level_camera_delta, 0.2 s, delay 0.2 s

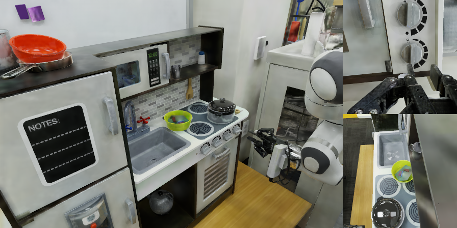R 326 564 815, -63 0 78, 9 -99 7, 29. Camera 584, -2 48 88, 100 4 0

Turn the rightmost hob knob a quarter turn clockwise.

R493507500499497501501
